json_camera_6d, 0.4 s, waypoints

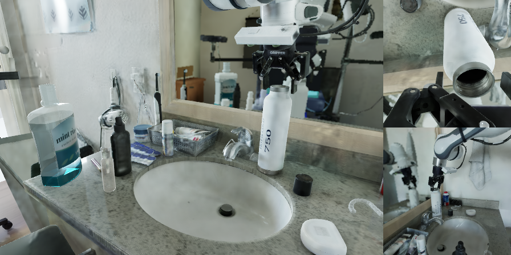R 237 -103 665, 18 85 49, -71 -23 67, 75. Camera 363, 0 -94 -33
{"arm": {"position": [0.237, -0.103, 0.665], "rotation": [-0.682, 0.464, -0.565, -0.709, -0.233, 0.665], "gripper": 0.075}}

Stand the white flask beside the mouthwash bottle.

{"arm": {"position": [0.237, -0.100, 0.665], "rotation": [-0.679, 0.469, -0.564, -0.711, -0.232, 0.663], "gripper": 0.015}}
